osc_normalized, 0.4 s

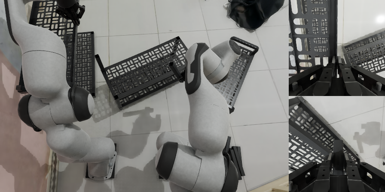R 386 -246 324, 7 42 -91, -98 21 2, 21. L 561 279 531, -1 0 -100, 9 -100 0, 4. Camera -50 -39 1190, 35 0 -94, 1 -100 1

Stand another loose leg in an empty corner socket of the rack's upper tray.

[0.017, 0.294, 0.034, 0.114, -0.013, 0.150, 0.99, 0.000, 0.000, 0.000, 0.000, 0.000, 0.000, 1.00]
